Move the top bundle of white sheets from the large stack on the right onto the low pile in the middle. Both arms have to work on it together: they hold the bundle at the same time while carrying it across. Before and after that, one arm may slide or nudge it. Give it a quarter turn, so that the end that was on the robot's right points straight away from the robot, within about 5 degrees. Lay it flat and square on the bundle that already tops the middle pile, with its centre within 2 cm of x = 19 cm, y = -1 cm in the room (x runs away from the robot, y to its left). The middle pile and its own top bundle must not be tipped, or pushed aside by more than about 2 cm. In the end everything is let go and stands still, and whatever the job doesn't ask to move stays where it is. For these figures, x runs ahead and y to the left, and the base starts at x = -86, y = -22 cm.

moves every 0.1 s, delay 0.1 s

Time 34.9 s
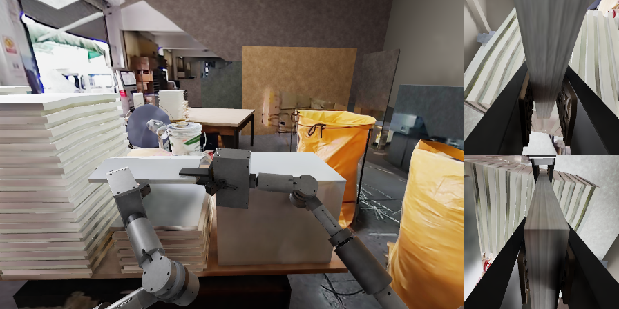C519 R468556376401498515499402479014e592610309 L427556374442482579499598522013e399619294 E500519

R500513500 L500513500
R500513500 L500513501
R499508500 L500507501
R500507500501499500490e506500500 L500506500
R500511499e507502499 L500510499500500499490
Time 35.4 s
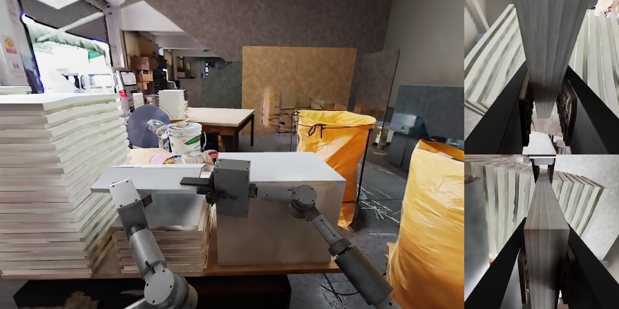C519 R468562376401498514499402479014e592613306 L427563374441482579499598522013e397621290 E500519

R500513499 L500513500
R500513499500500500490 L501513500
R500513499 L500512500500500499490
R500512499 L500512500499500499490
R500513500500500500490 L500512500
